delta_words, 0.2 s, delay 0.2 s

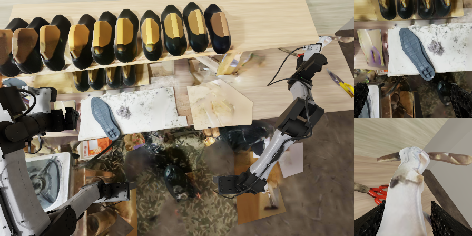R 685 751 555, 66 21 72, 69 -57 -46, 48. L -385 562 183, -3 87 49, 100 1 5, 94. Camera 878, 0 96 30, 100 0 0

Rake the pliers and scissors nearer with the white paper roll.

R right 18 up 9 away 15 tipaway 3 cw 3 tipright 2 close 43 L right 0
